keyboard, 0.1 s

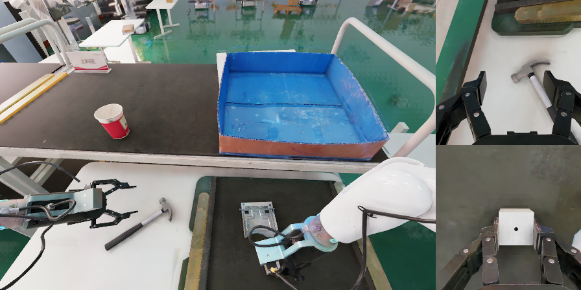R 139 644 128, -26 97 -4, -16 0 99, 38. L -274 525 280, 61 65 46, 18 44 -88, 69. Camera 696, -2 72 69, 100 3 0

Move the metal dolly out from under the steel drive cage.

R> x9
